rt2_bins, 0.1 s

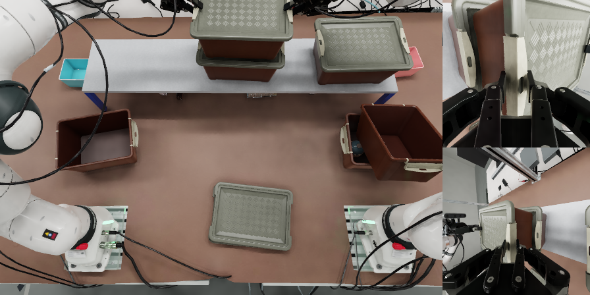R 593 -159 426, 10 74 -67, -5 -67 -74, 27. L 612 120 423, -2 -73 -68, -5 -68 73, 27. Camera -43 32 1036, 32 2 -95, 0 -100 -3

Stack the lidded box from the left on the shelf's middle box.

0 128 128 128 128 128 128 93 128 128 128 127 128 128 94
